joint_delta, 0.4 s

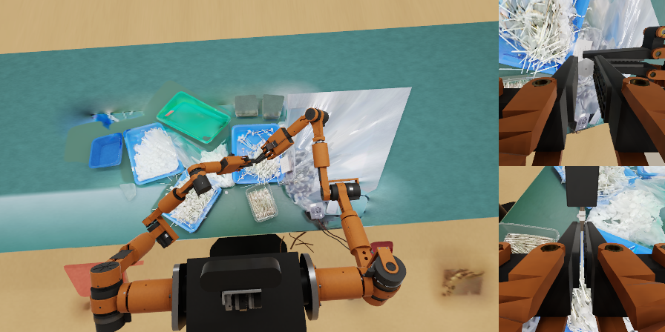R joints 153 -89 -93 -40 48 114 -98, 499 -78 239, -28 64 -72, 91 40 0, 3. L joints -113 -94 144 -109 -21 80 -89, 484 -44 259, 28 -64 -71, 30 -65 70, 13. Camera 76 -26 1447, 31 -1 -95, -6 -100 -1

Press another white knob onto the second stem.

R497499500499504502497497 L500500500500501500500513
